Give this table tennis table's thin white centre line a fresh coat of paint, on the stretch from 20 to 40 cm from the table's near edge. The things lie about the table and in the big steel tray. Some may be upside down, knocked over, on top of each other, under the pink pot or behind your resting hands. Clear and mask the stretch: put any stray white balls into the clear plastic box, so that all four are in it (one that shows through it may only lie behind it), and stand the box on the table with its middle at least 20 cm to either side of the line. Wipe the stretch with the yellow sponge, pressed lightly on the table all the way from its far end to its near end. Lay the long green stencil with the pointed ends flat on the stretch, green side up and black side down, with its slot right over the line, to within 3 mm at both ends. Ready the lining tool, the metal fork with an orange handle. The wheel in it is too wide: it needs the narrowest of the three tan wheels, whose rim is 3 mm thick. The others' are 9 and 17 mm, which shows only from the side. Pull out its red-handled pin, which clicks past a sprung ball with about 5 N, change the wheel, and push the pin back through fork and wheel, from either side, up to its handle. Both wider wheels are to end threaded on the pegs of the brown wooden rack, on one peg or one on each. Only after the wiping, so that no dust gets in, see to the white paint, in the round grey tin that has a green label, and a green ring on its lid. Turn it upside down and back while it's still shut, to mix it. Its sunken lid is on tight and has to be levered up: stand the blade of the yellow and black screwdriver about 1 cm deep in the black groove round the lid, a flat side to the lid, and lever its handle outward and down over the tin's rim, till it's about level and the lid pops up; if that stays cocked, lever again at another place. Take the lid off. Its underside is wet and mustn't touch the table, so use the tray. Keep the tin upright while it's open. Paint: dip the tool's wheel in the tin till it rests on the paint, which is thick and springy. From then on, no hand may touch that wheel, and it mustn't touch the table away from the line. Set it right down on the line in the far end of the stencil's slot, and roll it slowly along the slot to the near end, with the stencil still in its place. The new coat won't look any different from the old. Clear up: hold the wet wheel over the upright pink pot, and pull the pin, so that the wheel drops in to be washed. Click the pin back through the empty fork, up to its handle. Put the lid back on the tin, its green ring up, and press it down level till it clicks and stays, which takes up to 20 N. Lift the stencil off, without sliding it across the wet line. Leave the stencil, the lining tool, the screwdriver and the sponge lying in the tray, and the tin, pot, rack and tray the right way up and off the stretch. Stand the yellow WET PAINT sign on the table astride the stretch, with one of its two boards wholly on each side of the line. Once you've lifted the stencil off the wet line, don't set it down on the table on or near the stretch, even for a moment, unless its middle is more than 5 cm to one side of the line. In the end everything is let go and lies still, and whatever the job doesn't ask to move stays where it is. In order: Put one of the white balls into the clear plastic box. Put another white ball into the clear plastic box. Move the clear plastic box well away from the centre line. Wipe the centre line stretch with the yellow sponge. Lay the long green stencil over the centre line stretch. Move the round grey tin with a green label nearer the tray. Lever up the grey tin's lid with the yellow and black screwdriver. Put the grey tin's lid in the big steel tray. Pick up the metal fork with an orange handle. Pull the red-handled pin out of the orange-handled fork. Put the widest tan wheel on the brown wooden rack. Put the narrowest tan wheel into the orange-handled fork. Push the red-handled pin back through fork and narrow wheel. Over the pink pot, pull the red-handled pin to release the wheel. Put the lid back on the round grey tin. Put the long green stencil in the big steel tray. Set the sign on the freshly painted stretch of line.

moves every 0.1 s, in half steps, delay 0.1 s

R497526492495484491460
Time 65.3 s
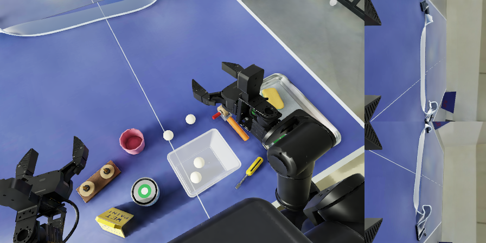C564 R516626356446526580583498556108e585655250 L412632302472528592595498530108e459660183

R494554484490468483460
R504576486488460473463
R503582484485456469478e614450558
R503582484485456469494e611438565
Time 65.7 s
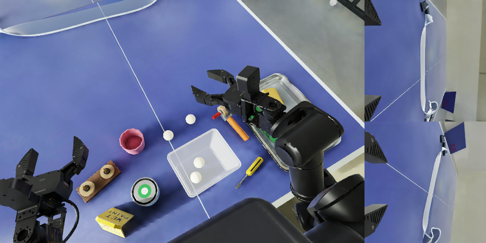C564 R512639351430542558562493578067e598649257 L412632302472528592595498530108e459660183

R504582486487454470500
R501584483487454470500
R500588480485454469500
R496584479484452471500
